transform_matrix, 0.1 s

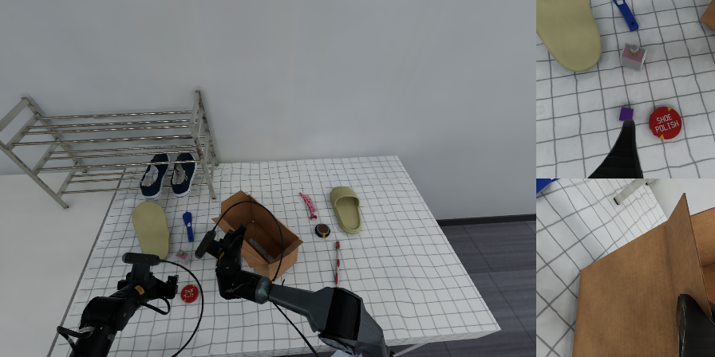R 350 85 204, 86 8 -51, 47 -53 70, 3. L 214 268 210, 60 -7 -79, -13 -99 -1, 78. Camera -73 -9 926, 67 -3 -74, -4 -100 1
right matrix: 0.214 0.472 0.856 0.350 0.844 -0.530 0.082 0.085 0.492 0.704 -0.511 0.204; gripper: 0.003
left matrix: 0.786 -0.129 0.604 0.214 -0.106 -0.992 -0.073 0.268 0.609 -0.007 -0.793 0.210; gripper: 0.078

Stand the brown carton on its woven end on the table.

right matrix: 0.244 0.453 0.858 0.351 0.840 -0.540 0.046 0.076 0.484 0.709 -0.512 0.202; gripper: 0.000
left matrix: 0.786 -0.128 0.605 0.214 -0.105 -0.992 -0.073 0.268 0.609 -0.006 -0.793 0.210
